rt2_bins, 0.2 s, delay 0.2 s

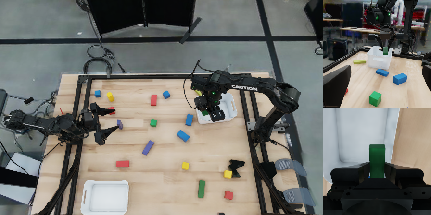R 113 -221 104, -11 -3 -99, -97 -20 11, 25. L 33 221 205, 28 -96 1, -96 -28 7, 79. Camera -314 2 1072, 42 1 -91, 0 -100 -2

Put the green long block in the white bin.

0 127 129 109 127 128 123 230 128 128 128 128 128 128 0
